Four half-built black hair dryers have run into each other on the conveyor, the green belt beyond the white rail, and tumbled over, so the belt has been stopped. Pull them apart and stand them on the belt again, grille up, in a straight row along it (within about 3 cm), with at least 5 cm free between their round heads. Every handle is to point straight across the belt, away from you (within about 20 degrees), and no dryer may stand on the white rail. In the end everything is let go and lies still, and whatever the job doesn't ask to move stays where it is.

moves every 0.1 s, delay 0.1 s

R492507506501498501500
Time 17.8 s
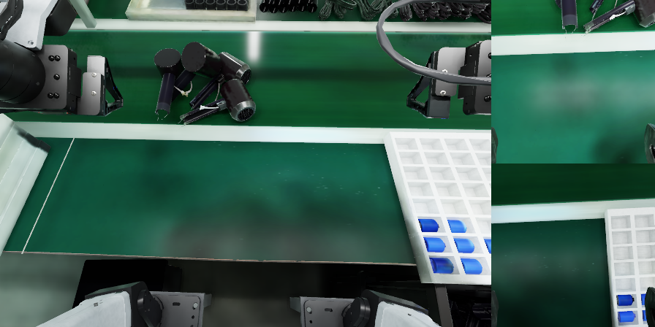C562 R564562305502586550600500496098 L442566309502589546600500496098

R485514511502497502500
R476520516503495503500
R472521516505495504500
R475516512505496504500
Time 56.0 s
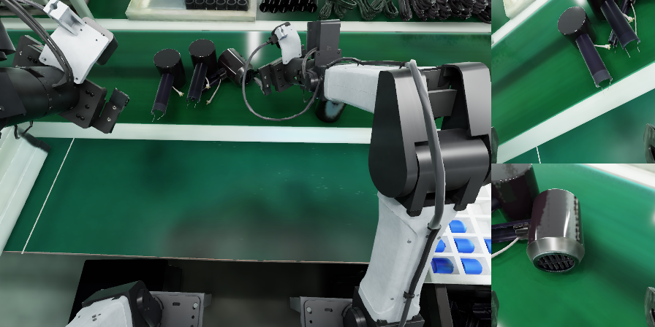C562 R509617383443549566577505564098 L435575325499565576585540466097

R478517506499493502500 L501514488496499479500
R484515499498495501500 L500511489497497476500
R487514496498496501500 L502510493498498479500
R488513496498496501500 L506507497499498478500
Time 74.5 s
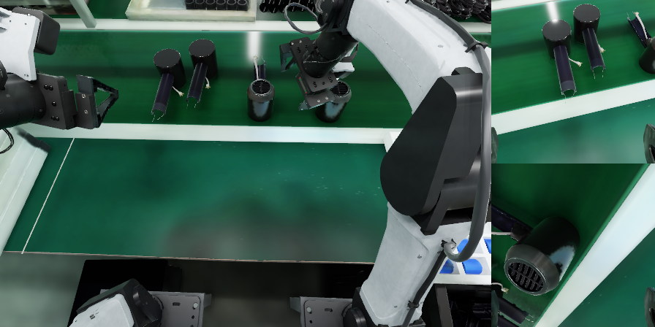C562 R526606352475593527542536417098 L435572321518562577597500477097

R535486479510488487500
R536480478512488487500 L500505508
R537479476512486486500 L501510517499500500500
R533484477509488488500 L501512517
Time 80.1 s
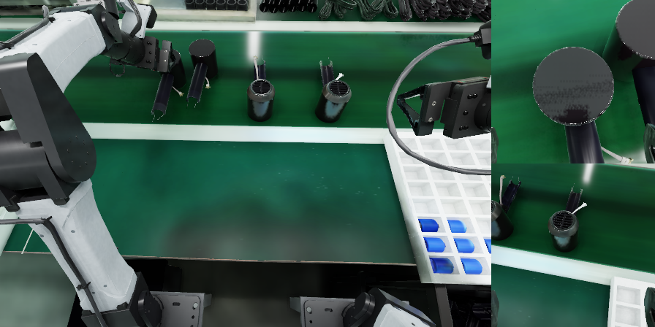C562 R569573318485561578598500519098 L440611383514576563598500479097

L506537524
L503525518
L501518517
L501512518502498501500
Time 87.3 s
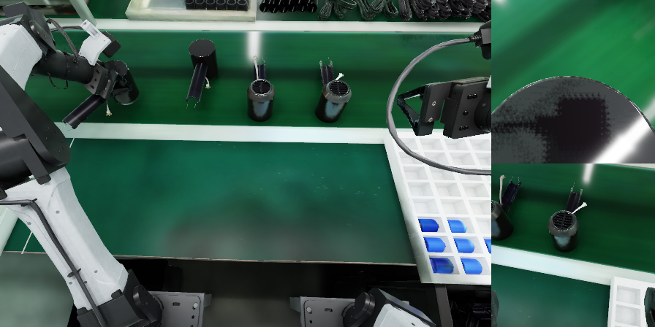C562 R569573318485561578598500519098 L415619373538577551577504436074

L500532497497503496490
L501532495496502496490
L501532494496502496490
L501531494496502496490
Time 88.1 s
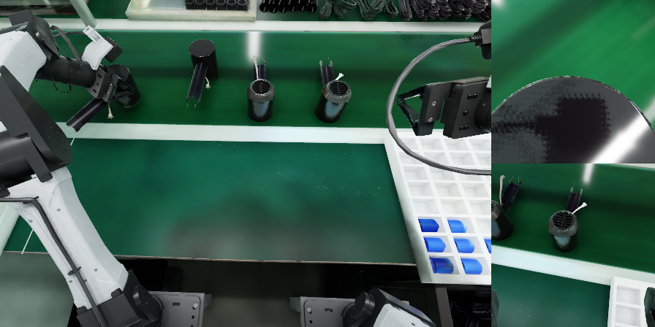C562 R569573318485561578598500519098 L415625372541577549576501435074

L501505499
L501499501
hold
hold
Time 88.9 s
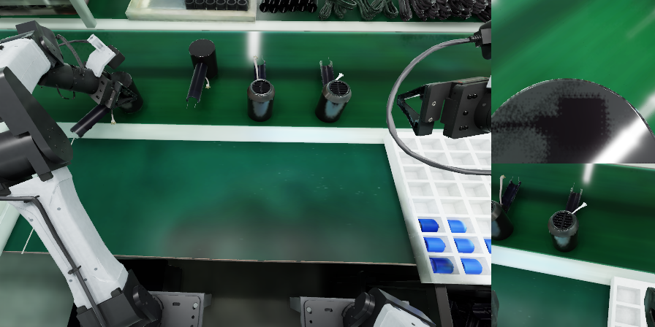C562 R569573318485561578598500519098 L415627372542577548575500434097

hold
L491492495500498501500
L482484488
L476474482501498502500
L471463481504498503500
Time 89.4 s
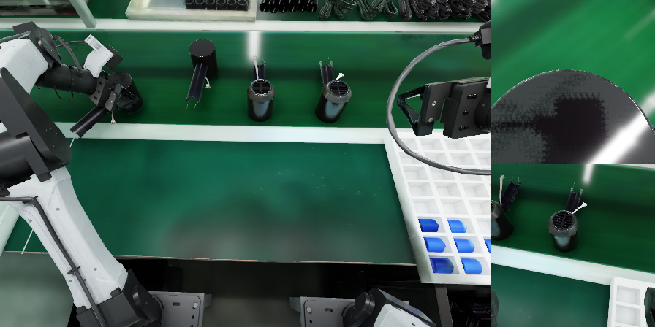C562 R569573318485561578598500519098 L412627369543577547576497435097

L477455481505495504500
L484448481506492503500
L492450484506486503492
L495461488506480502492
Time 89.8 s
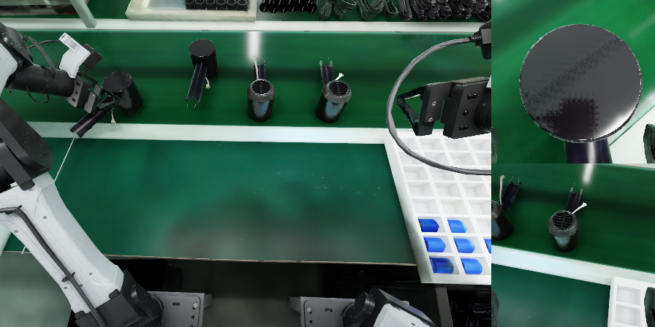C562 R569573318485561578598500519098 L406616364537575554580503440094

L499475490503474500500
L501484489500471498500
L505487491499469498500
L510486494500469498500
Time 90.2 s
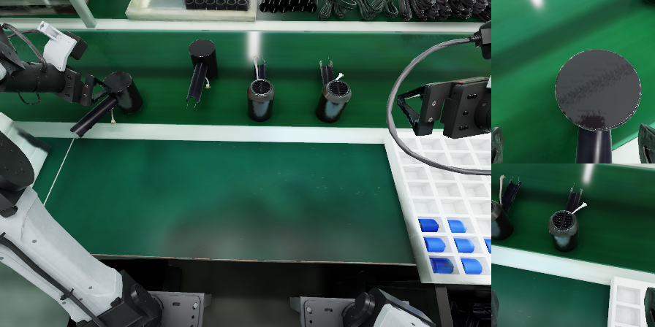C562 R569573318485561578598500519098 L404610363521571567592509461090

L516484496501469498500
L517484496501468498500
L517485495501466498500
L516486495502465499500
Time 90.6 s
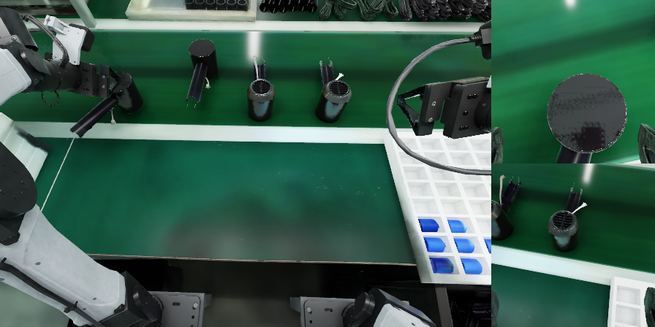C562 R569573318485561578598500519098 L412606365504568573598509485090

L515489494503464499500
L513490494504464500500
L512494493504463501500
L511496492505462501500
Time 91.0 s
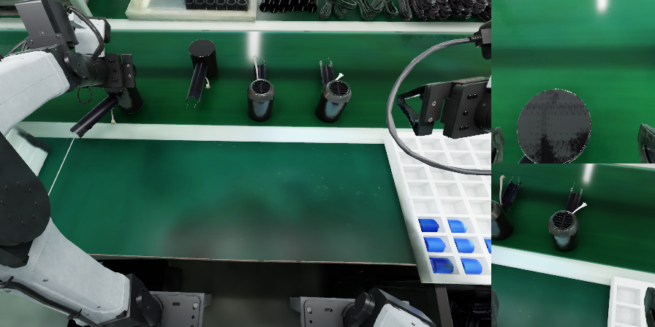C562 R569573318485561578598500519098 L421605368486566574599508512090

L510500491506462502500
L508502491507462502500
L507508491507462502500
L507517491507462502500
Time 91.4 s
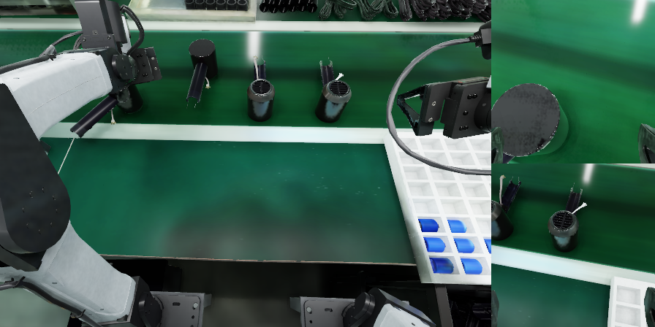C562 R569573318485561578598500519098 L430605368465562570592508539090

L505523492506462503500
L505520494507462504500
L501510496510462505500
L499503498512462505500
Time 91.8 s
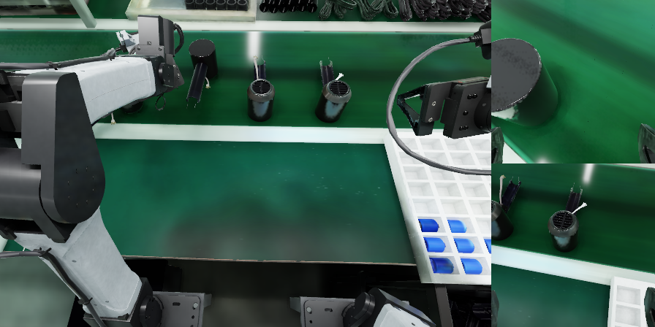C562 R569573318485561578598500519098 L436616368445563555576509564090

L495500497513463506500
L493499498515464506500
L489497498516465507500
L487496499517465507500
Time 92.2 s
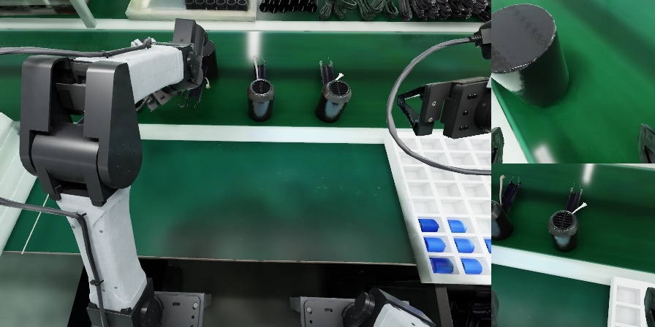C562 R569573318485561578598500519098 L436621367429561536552511585090

L485496501517471507500
L486496503517478507500
L487496501513485507500
L487495500509488507500
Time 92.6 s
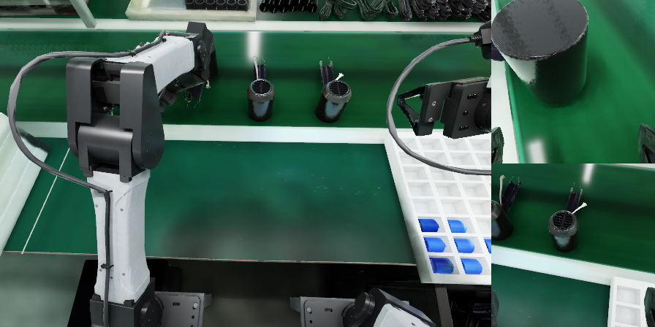C562 R569573318485561578598500519098 L434624369422557524531502595090

L488496499507490507500
L487498499506490507500
L486499498504491508500
L486498499504492508500
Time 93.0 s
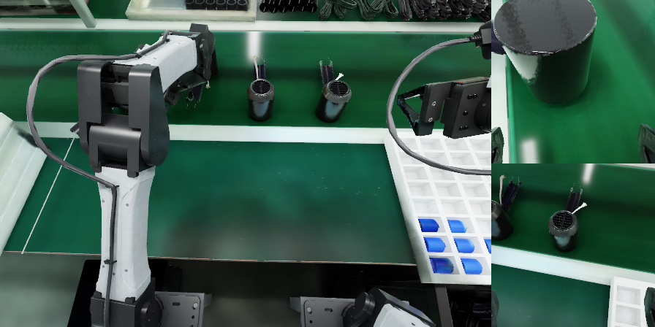C562 R569573318485561578598500519098 L433625369420556521525500597090

L487495498504494507500
L489492498503495507500
L490491497502496507500
L490491498502496507500
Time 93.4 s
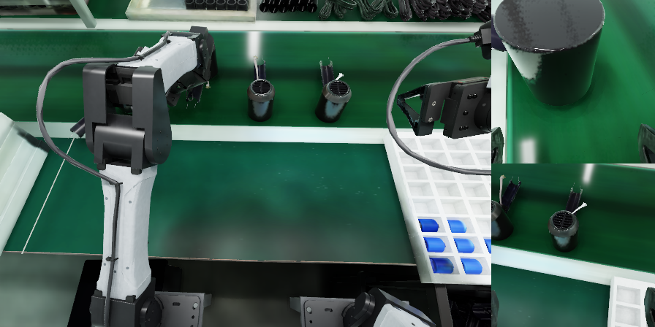C562 R569573318485561578598500519098 L432626369419556519522498598090

L490493497502497507500
L491494498502497507500
L494496498501498505500
L497498498500499504500
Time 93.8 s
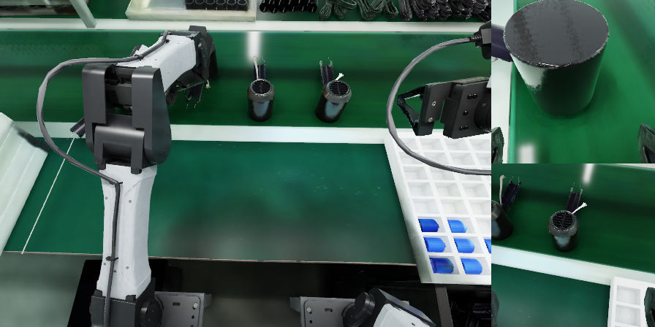C562 R569573318485561578598500519098 L430624369416551518519497598090

hold
hold
hold
L501502499
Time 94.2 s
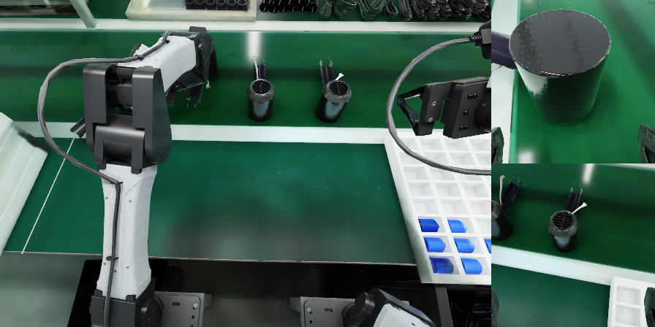C562 R569573318485561578598500519098 L429623369415549518519497598090

L501502499
L501502500
hold
hold
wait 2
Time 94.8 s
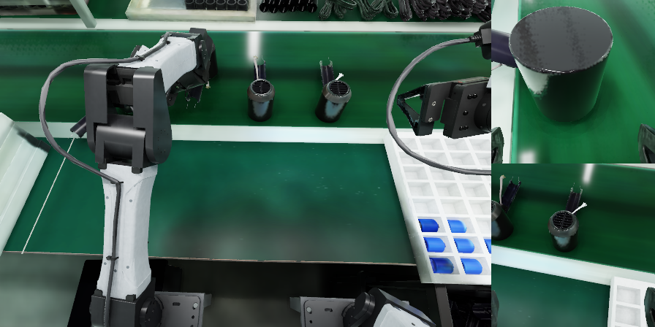C562 R569573318485561578598500519098 L429624369415549517519498598090

hold
L491506501
L482512502500501498500
L472519500
L466521497496501499500
L469515498496502500500
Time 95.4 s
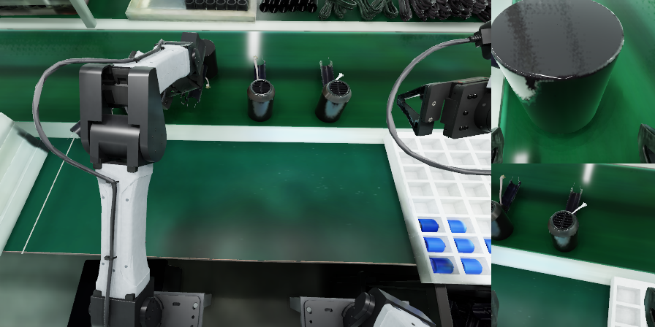C562 R569573318485561578598500519098 L422631370415550518517495598090

L475511498496503500500
L481508499496503500500
L483505500496503500500
L485504501497503499500
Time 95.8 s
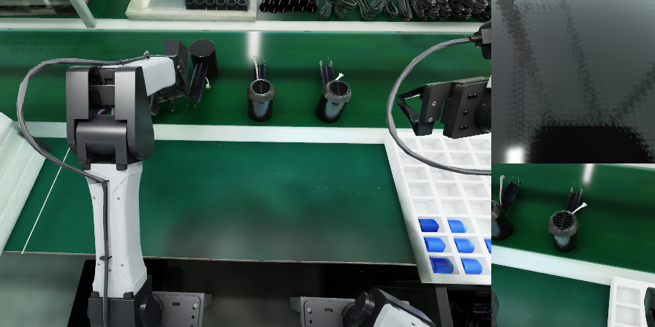C562 R569573318485561578598500519098 L414635371415549518518496598090

L486507500497503499500
L491506499497502499500
L496504498496502499500
L499503498497502499500
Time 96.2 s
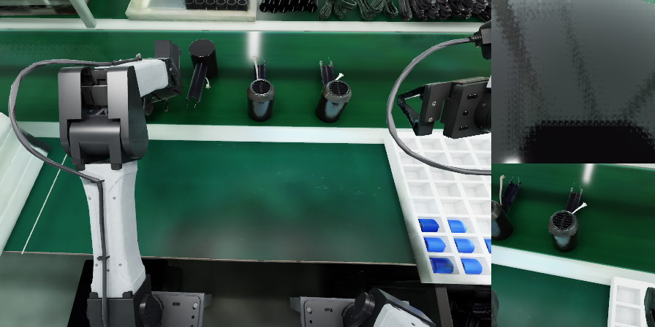C562 R569573318485561578598500519098 L410636371415549518519497598090

L500503499
L500503499
L500503499
L499503498
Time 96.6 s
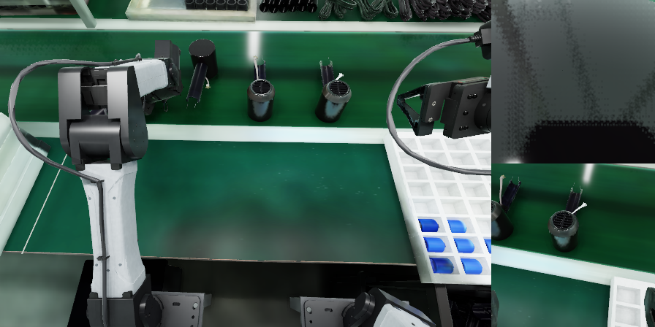C562 R569573318485561578598500519098 L410636371415550518520498598090

L499502498
L499501499500500500487
L499498500501500500487
L499497500501500500488
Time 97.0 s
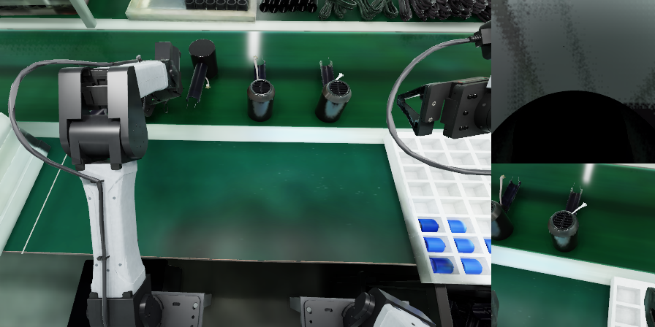C562 R569573318485561578598500519098 L411637371416550518520499598078

L499497500501500500493
L499496500501500500491
L499496499501500500492
L499496499500500500460
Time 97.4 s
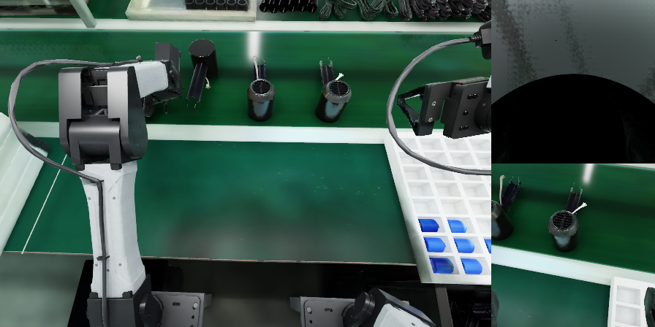C562 R569573318485561578598500519098 L411637371416550519521499598074

L499496499500499500460
L499482501502499500460
L499467504504499500490
L499455503503499500490
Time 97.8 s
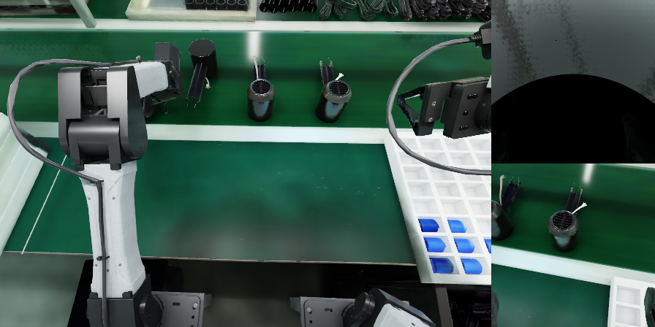C562 R569573318485561578598500519098 L410637370416551517521501598074

L500443505504499501490
L500444511508499502490
L501450515512500503490
L501460514511500503490
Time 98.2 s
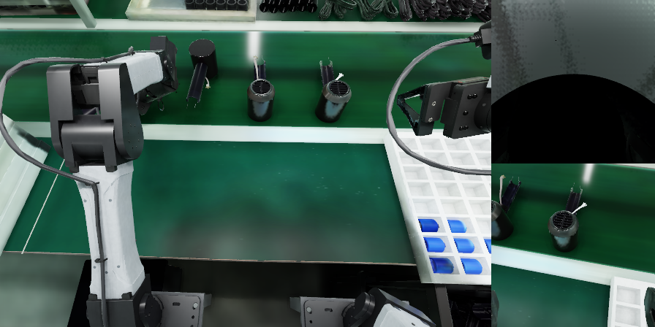C562 R569573318485561578598500519098 L410631368417554515521506598073

L501468510509499503490
L501472509507499503490
L501472509507499503490
L501474509507499503490
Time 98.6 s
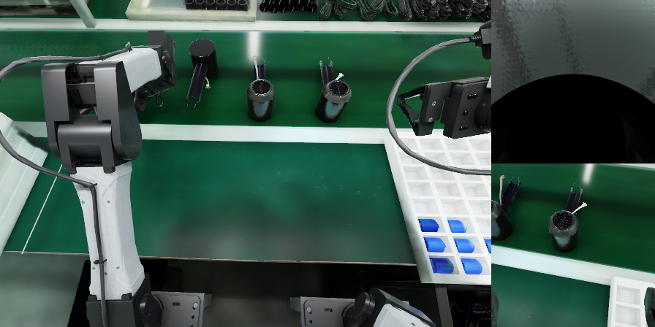C562 R569573318485561578598500519098 L410628369417553516521502598073

L501478506506499502490
L501486503504500502490
L501494501
hold
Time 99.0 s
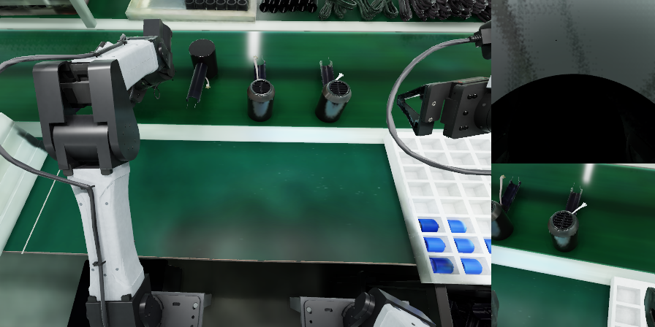C562 R569573318485561578598500519098 L409622370416550518520498598073

L501504500
L500505499
L500505499
L500506498
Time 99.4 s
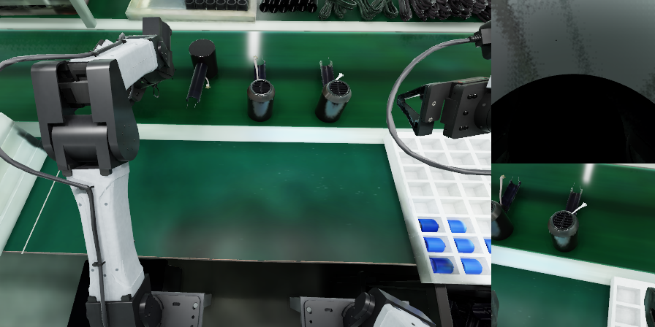C562 R569573318485561578598500519098 L409622371415550519520497598073

L501506498
L501506497
L500505497
L500504498
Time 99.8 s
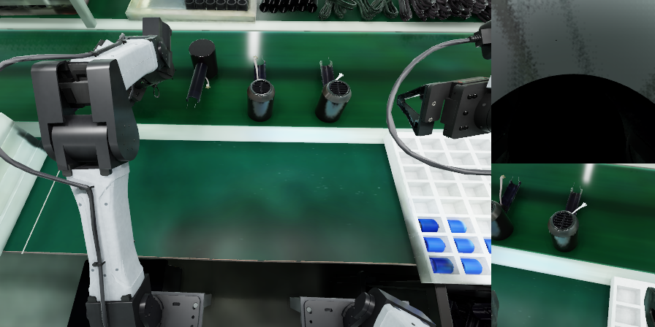C562 R569573318485561578598500519098 L409622370415550518520498598073

L500502500
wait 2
L501501500496503500490
L501501500493506501490
L501501500488510501490
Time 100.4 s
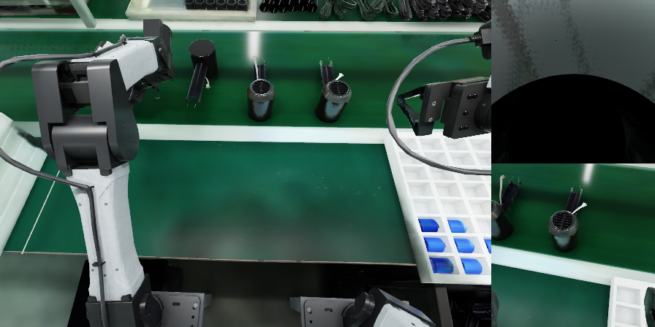C562 R569573318485561578598500519098 L409623370415550519521500598073

L501500499484514502490
L501495501482517502490
L502493501480519502490
L503494501479520502490
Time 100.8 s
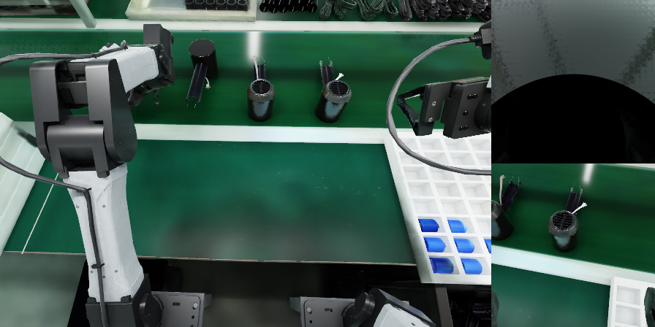C562 R569573318485561578598500519098 L410624370417551523535515593074

L502496501478521502490
L501498500477521502490
L500498501477521501490
L499497501478521501490
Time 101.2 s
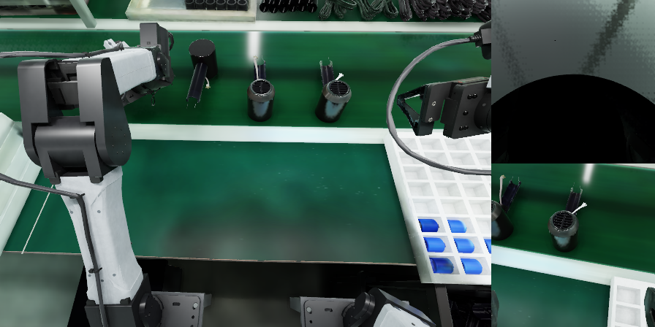C562 R569573318485561578598500519098 L411624370420554527551536578074

L499497502479521501490
L499497502479521502490
L500497502479521502490
L501497502479521501490
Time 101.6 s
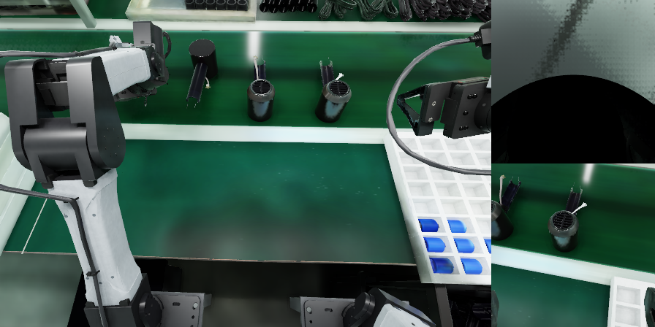C562 R569573318485561578598500519098 L411624369424558530563552558074

L501497502480521501490
L501497501480521501490
L501497500479521501490
L501498499479521500490
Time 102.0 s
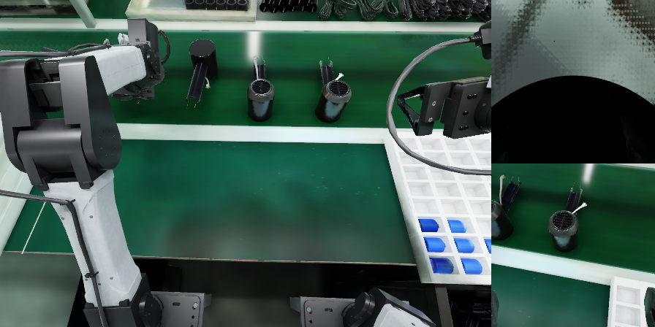C562 R569573318485561578598500519098 L411624369428563531570563533073

L501497501479521500490
L501494503481522500490
L501490507483522500490
L501487509484522500490
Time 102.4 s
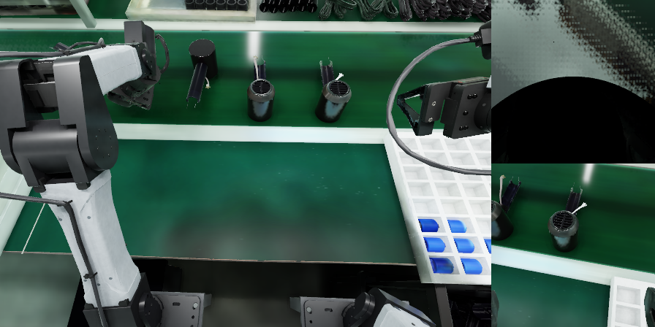C562 R569573318485561578598500519098 L411628366434570528572569498073

L502485510484521500490
L502486511485521500490
L501488511485521500490
L501493509484521500490
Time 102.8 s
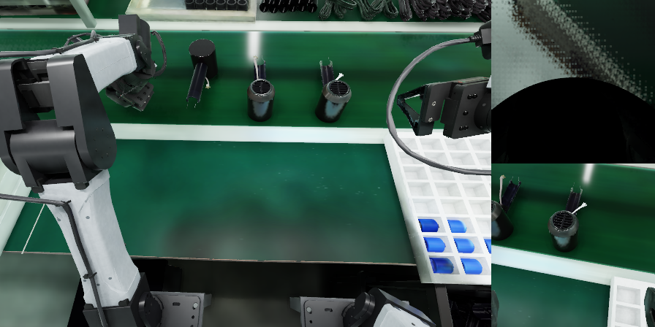C562 R569573318485561578598500519098 L412625366437573526568568474073

L501497508483521499490
L501501508482521499490
L502505508481521499490
L502512508480521499490
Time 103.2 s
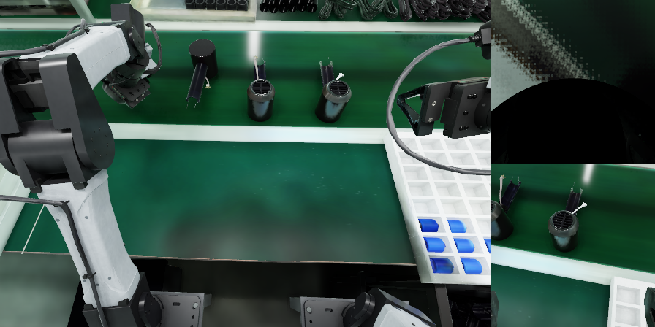C562 R569573318485561578598500519098 L412621366440576525559563450073

L502519507479521499490
L502523506478521499490
L501523506479521499490
L501522506479521499490
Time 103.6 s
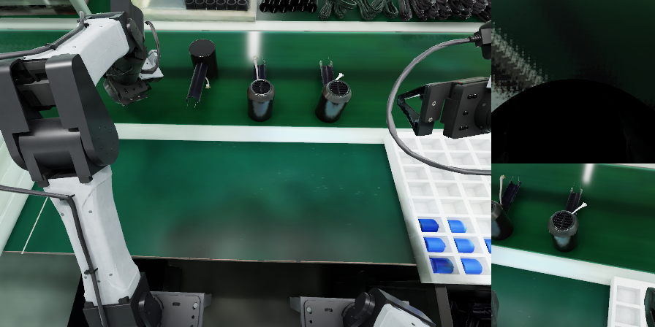C562 R569573318485561578598500519098 L412623366442579519546551427073

L501523506479521498490
L501525506481519498490
L501527505484516498490
L501525504486513497490
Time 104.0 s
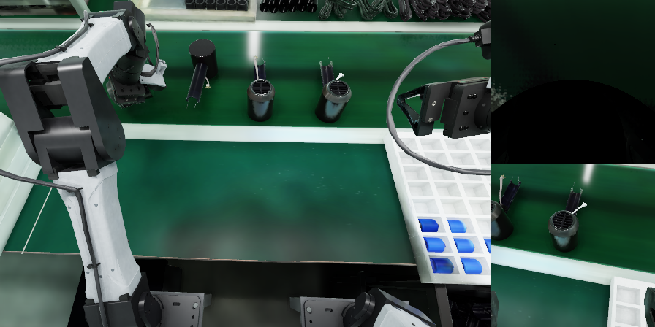C562 R569573318485561578598500519098 L412626367443581515530537412073

L502524503490509497490
L501523504493506496490
L501523504495505496490
L501525504495504496490
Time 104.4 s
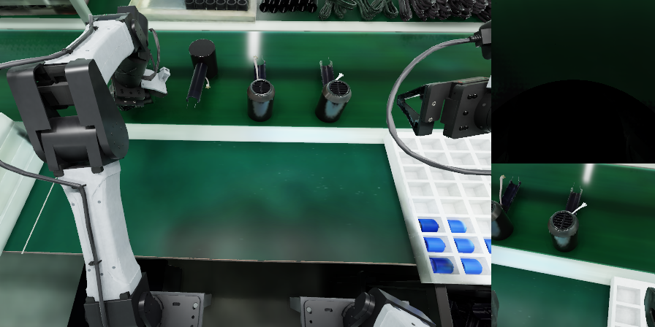C562 R569573318485561578598500519098 L412628366443581512523530408073

L502523504496503496490
L502522504497502496490
L501519504498501496490
L501517504499501496490
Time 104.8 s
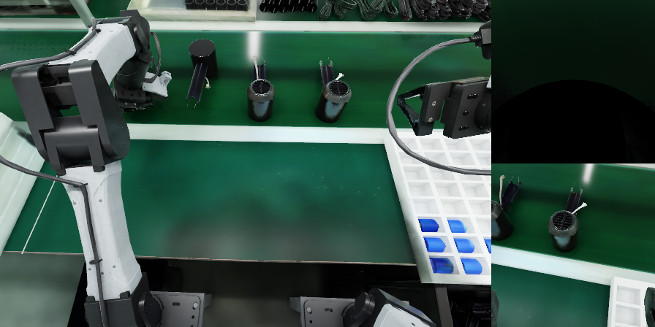C562 R569573318485561578598500519098 L412630366443582511521528406073

L501517505499501496490
L502517504499501496490
L502515503498500496490
L501509502499500497490
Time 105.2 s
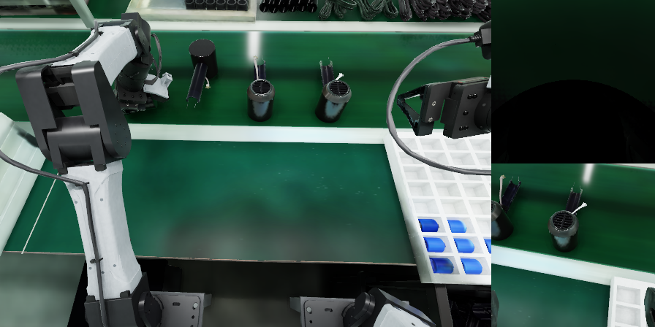C562 R569573318485561578598500519098 L412634367445583511521527406073

L501502502
hold
hold
hold
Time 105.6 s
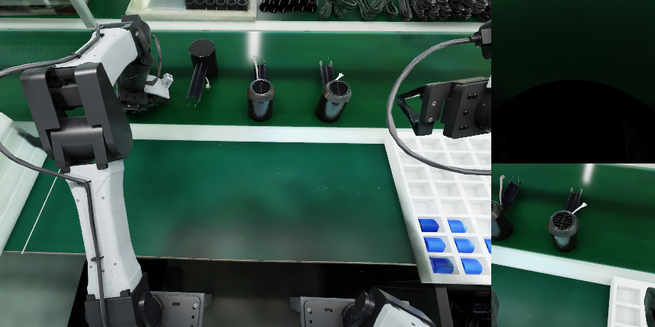C562 R569573318485561578598500519098 L412634368446584512522527406073

hold
hold
hold
hold
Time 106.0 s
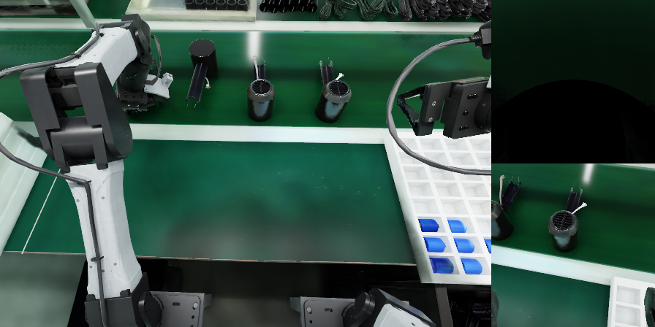C562 R569573318485561578598500519098 L412634368446584512522527406073

L500500499500500500525
L500500499500500500525
L500500499500500500521
hold
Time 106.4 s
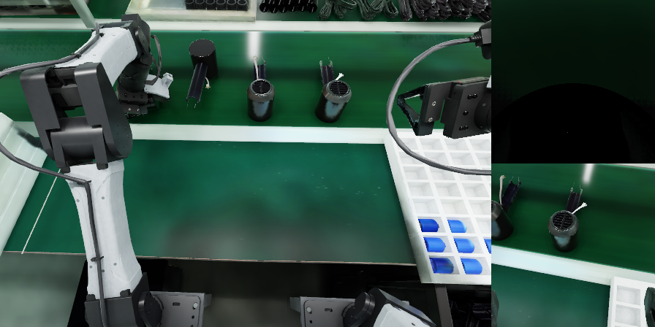C562 R569573318485561578598500519098 L412634368446584512522527406097

L507487502502501500500
L514474504503502500500
L518463503504502500500
L519455504505501500500
L521449504508497498500
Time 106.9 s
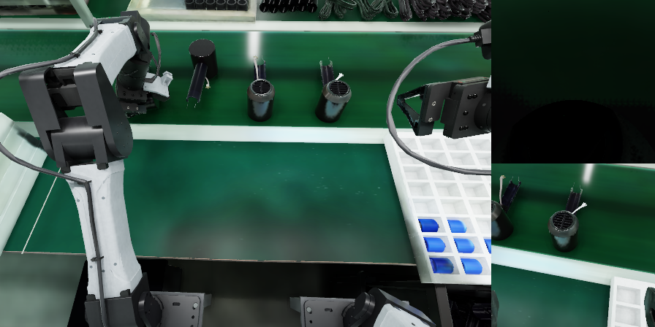C562 R569573318485561578598500519098 L414630366447584509521523405097

L519443506513492497500
L514453505516486495500
L511465503517482492500
L510482501516479490500
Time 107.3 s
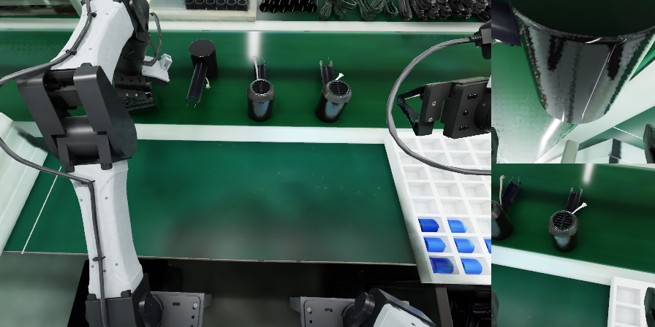C562 R569573318485561578598500519098 L417618367448585510531530410097

L508494500514477489500
L506497499513476489500
L505499500514475489500
L502504499513474488500
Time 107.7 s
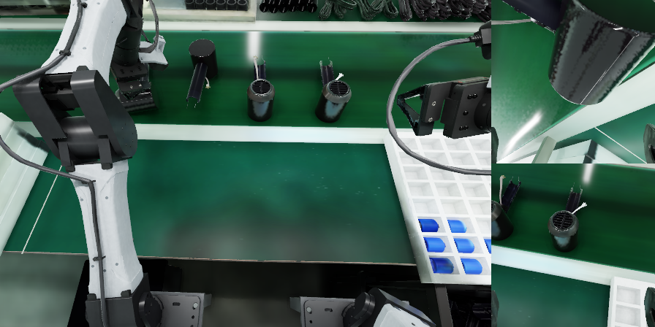C562 R569573318485561578598500519098 L419612367453587513552539424097

L499506496511474488500
L499505497512474488500
L501505499512474488500
L503505498511475488500
